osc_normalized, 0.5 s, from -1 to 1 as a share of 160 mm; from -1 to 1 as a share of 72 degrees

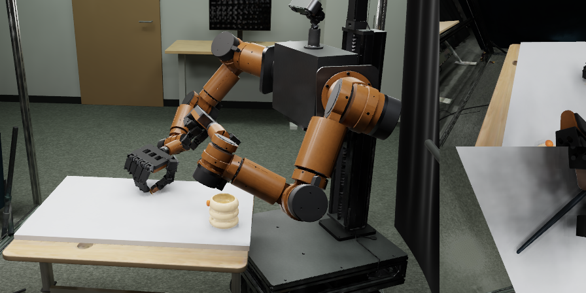R 534 -177 6, 14 4 -99, -99 -5 -14, 8, tips -96 -83 139, -82 -93 135, -53 -101 132, -37 -91 42, -19 -109 35. L 418 111 254, 49 -15 -86, 30 -90 33, 91, tips -93 65 156, -133 160 151, -108 180 149, -37 91 42, -19 109 35. Camera 906 1673 879, -32 -88 -34, -94 35 0

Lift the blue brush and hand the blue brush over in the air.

[-0.014, -0.146, -0.016, -0.004, 0.001, -0.075, 0.91, -0.009, -0.008, -0.010, -0.011, -0.008, -0.014, 0.000, 0.000, 0.000, 0.000, 0.000, 0.000, 0.000, 0.000, 0.000, 0.000, 0.000, 0.000, 0.000, 0.000, 0.000, -0.20, 0.000, 0.000, 0.000, 0.000, 0.000, 0.000, 0.000, 0.000, 0.000, 0.000, 0.000, 0.000, 0.000, 0.000, 0.000]
